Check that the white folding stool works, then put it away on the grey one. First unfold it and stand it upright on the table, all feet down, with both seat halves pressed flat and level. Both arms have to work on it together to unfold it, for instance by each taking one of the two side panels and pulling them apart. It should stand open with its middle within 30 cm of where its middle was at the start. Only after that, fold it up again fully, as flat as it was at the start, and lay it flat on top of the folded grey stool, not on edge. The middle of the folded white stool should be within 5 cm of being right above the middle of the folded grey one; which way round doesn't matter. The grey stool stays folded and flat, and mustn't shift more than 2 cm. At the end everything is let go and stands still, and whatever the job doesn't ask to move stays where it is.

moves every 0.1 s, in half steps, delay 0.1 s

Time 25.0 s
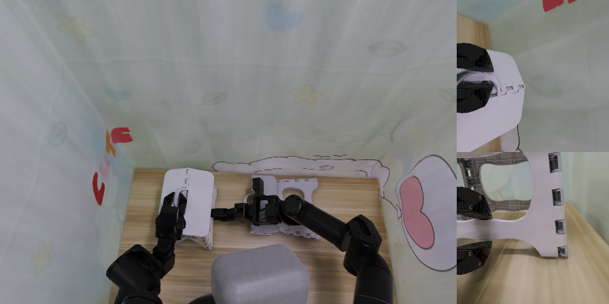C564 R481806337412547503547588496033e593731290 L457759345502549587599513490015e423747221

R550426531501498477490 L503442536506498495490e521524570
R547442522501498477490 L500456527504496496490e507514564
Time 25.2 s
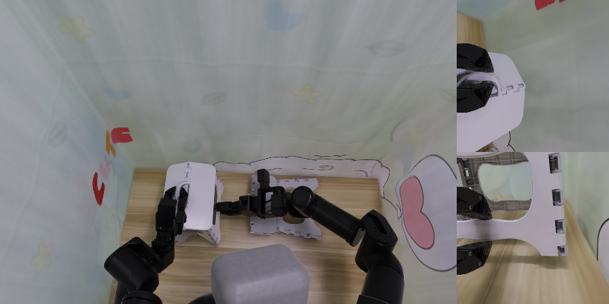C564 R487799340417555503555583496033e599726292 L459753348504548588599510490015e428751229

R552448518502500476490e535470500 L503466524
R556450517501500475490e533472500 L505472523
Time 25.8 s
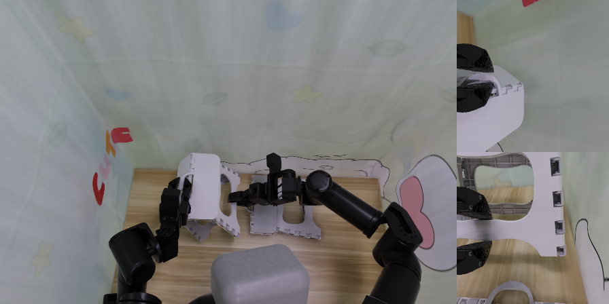C564 R503786344433575502574567495033e608716293 L463746353504547588599508491014e432754243

R560466510501500477490 L518492511500500503490
R568470506500500473490 L525496510
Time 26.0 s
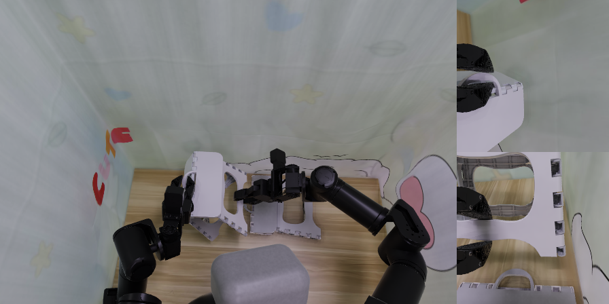C564 R508782344440580501580560495033e610712293 L465745354504547588599509490014e432754246

R566472507500502476490 L526496511500500503490e486494529
R565482506498502477490 L529508508500500506490e464488520
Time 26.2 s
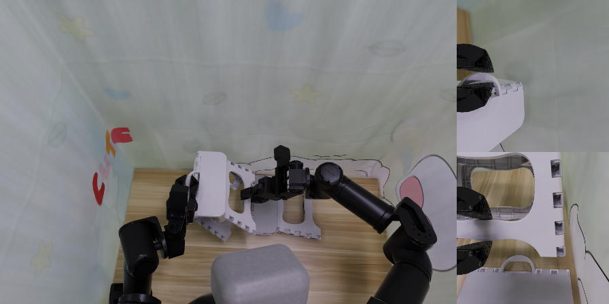C564 R515780345447585501585553494033e612709293 L469744354505547588599509490014e434755249

R572494502497502476490 L535524506501500510490
R572496502497500476490e512490495 L537530504500498508490
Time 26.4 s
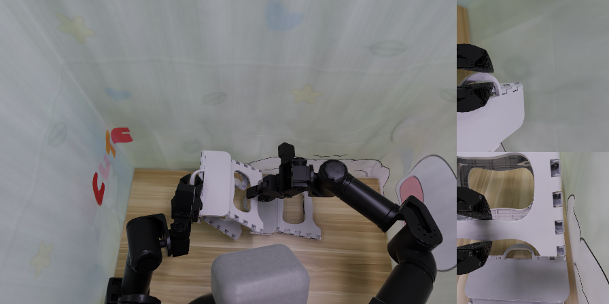C564 R522779345455589501589545493033e614707293 L473745355505547588599511489014e431754251

R568508500497500479490e507500493 L538540503498498510490
R565522500497500481490 L542550505498498510490e481492509
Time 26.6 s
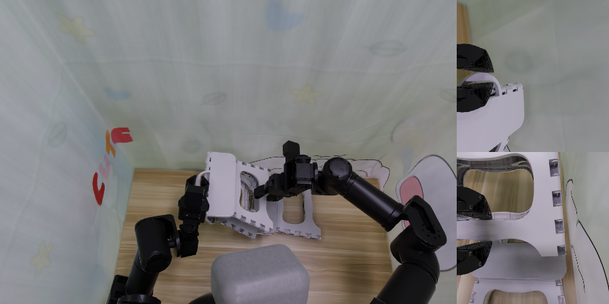C564 R529779345463593500593537492033e615706293 L477748355503547588599513489014e431754251

R567530496497500481490 L545558502498500510490e478492509
R562534497497500481490 L542560502498502513490
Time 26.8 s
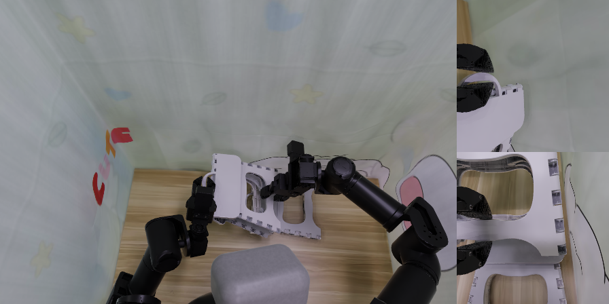C564 R536781345469595499595531492033e615706292 L482753356502548588598516490014e431754252

R561536498496498484490 L544562501498500513490
R559536500498498486490 L544562501499500511490
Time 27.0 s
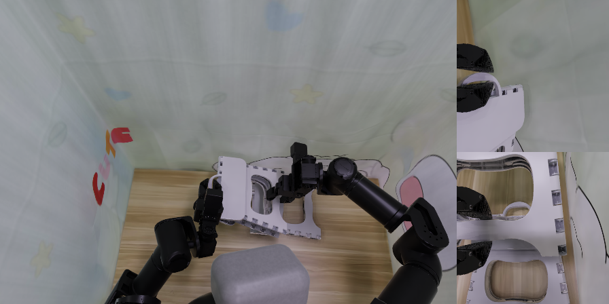C564 R542785345475597497596525491033e616706292 L486759356501548588597519489014e430753252

R559536500498498486490 L544562501500500508490
R558536498498498486490 L544562501498500507490
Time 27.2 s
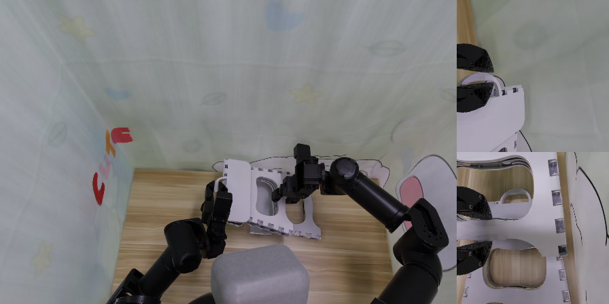C564 R548789345479598497598520492033e616706292 L491764356499548588597522489014e432754253

R558538498498500486490 L545562499497498506490
R561532498496498487490 L548558499497498500490
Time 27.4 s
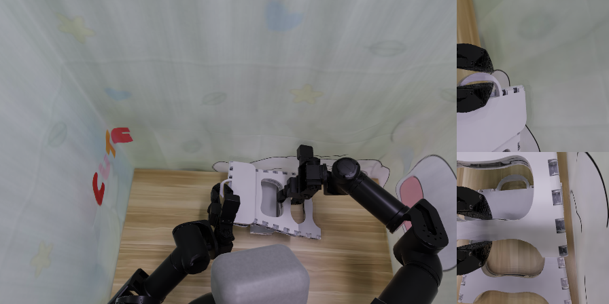C564 R553792345484599496598516492033e616706292 L495770356498548587596524489015e434754253

R565526497496498487490 L551556497499498493490
R568520500498498486490e503506494 L551554497499498490490
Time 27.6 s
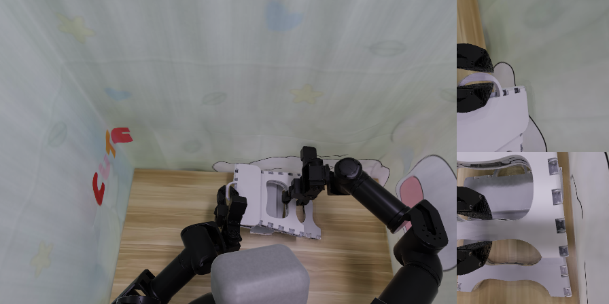C564 R559796345488599495599512492033e616706291 L500776356498549587597523489015e437755253

R569514499498496486490e505504493 L555548495498496491490
R567512499499496490490 L554540494497496494490
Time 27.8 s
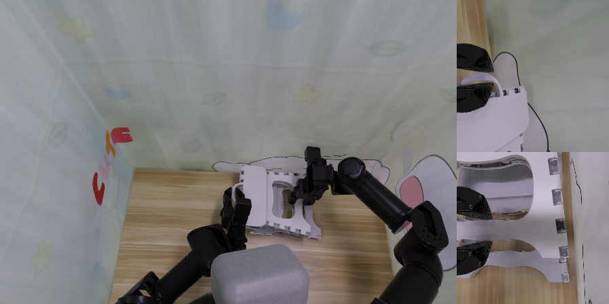C564 R566797345493600495600507493033e616706291 L506780356499549587598519490015e439756252

R558508498499496493490 L547532495499496496490
R547506501497498494490 L536524497499498496490
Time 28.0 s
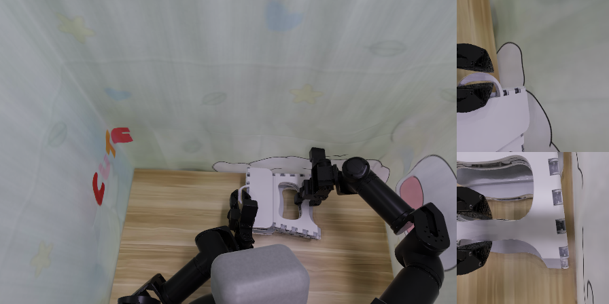C564 R572799345496600494600504494033e617706290 L511784355499550587598516491015e444757252

R528502501 L520514498e503498519
R513510502 L506518500e491496519
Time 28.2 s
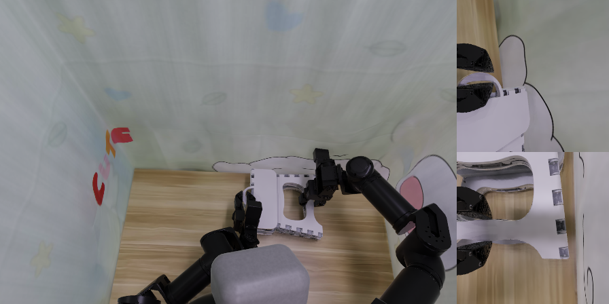C564 R575799345497600493600503495033e617706290 L515786355500551586599514492015e446757252

R506518503 L498522504
R506520500 L497524500
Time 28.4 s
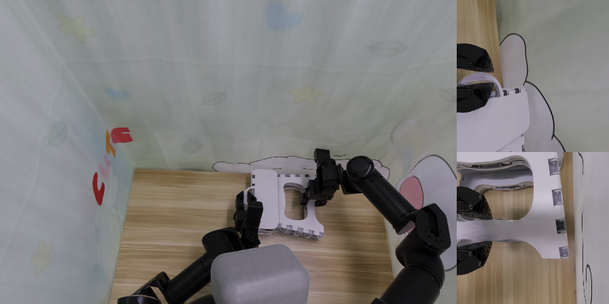C564 R576800345497600493600502495033e617706291 L515787355500550586599514492015e445756254

R506518497 L496522498
R504514499 L497518500
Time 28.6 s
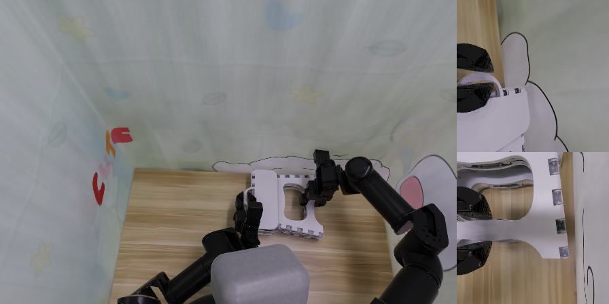C564 R576802346497600493600503495033e616707291 L515789355500550587599514492015e445756254

R504510499 L496514498e488496516
R504510499 L496512498e486496518
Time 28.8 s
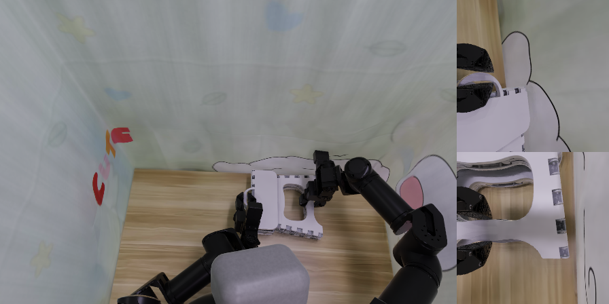C564 R576804346497600493600502495033e616707291 L515790355500550586599514492015e444756255

R504510499 L497512500
R506512497 L499516499
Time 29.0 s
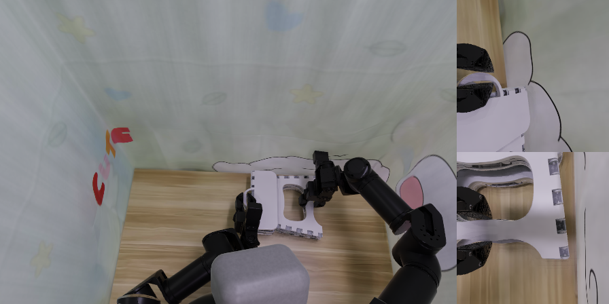C564 R576804346497600493600503495033e616708291 L515791355500550586599514492015e443756256

R506512497 L497514500
R504508499 L497508500
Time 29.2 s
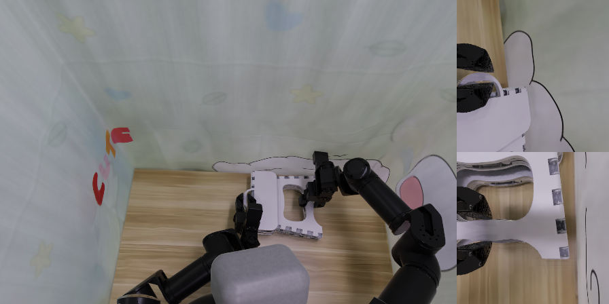C564 R576805346497600493600503495033e615708291 L515793355500550586599515492015e443756256

R506504497 L499504501e495498510
R506502497 Le495498510
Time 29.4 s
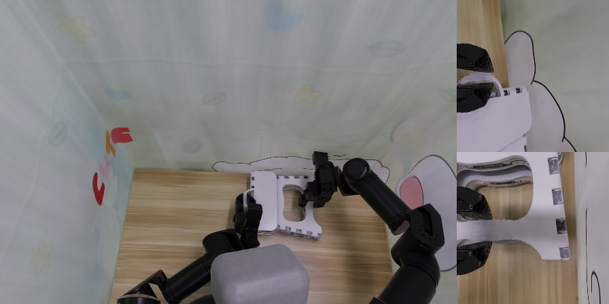C564 R576806346497600493600503495033e615708291 L515793355500550586599515492015e443756256

R506502497
R506502497
